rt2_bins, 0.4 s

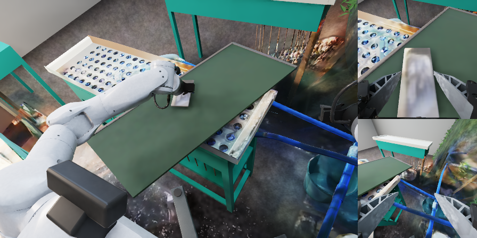R 553 -299 220, 78 21 -60, 27 -96 2, 82. L 579 244 82, 52 19 -83, 30 -95 -3, 76. Camera 66 -187 744, 45 44 -78, 47 -85 -21

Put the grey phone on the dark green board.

0 128 128 128 128 128 128 1 128 127 124 128 127 127 0
